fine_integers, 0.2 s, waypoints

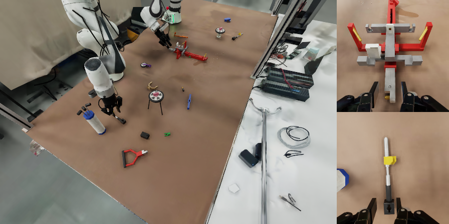R 305 -829 79, 3 -5 -100, 12 99 -4, 37. L 216 -4 44, 71 2 -71, 3 -100 0, 40. Camera 855 -1124 852, -29 49 -82, 87 49 -2
30483,-82892,7896,1813,30977,-718,3695,21632,-383,4356,-28960,-461,-11974,4021

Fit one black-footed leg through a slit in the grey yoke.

30468,-82984,7869,1843,30978,-671,3743,21652,-386,4371,-28965,-465,-11970,4009
